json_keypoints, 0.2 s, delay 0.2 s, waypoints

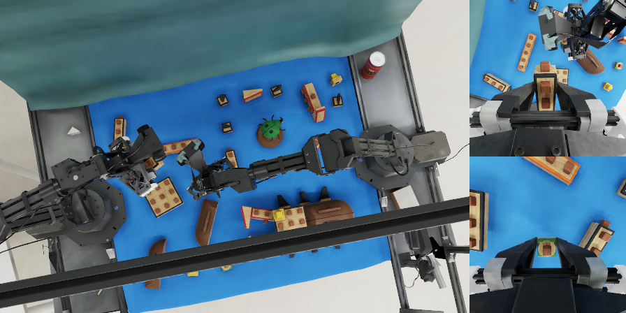R 36 94 48, 23 12 -97, 50 -87 2, 30. L 56 232 277, 13 -35 -93, -93 -38 2, 31. Camera -193 47 1399, 20 -3 -98, -18 -98 0
{"right": {"points": [8.3, 80.4, 163.9, 23.6, 116.1, 47.6, 48.8, 72.5, 48.5]}, "left": {"points": [40.6, 274.2, 388.5, 32.3, 222.3, 277.6, 79.6, 241.6, 276.8]}}

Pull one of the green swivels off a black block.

{"right": {"points": [12.4, 81.4, 160.9, 37.0, 105.3, 45.5, 46.8, 87.8, 45.7]}, "left": {"points": [40.0, 270.1, 383.3, 46.5, 226.0, 271.4, 65.0, 233.6, 271.3]}}
